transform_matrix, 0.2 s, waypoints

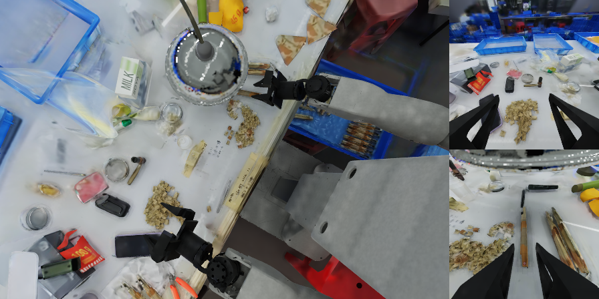R 398 -228 54, 78 24 -57, 29 -96 -1, 38. L 447 258 230, 93 2 -35, 2 -100 -3, 89. Camera 358 54 868, 4 -7 -100, -87 -49 0
right matrix: 0.548 0.292 0.783 0.398 0.163 -0.956 0.243 -0.228 0.820 -0.006 -0.572 0.054; gripper: 0.038
left matrix: 0.355 0.015 0.935 0.447 -0.021 -0.999 0.025 0.258 0.935 -0.029 -0.354 0.230; gripper: 0.089

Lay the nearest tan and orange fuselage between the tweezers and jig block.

right matrix: 0.548 0.301 0.781 0.405 0.168 -0.954 0.250 -0.225 0.820 -0.006 -0.573 0.041; gripper: 0.037
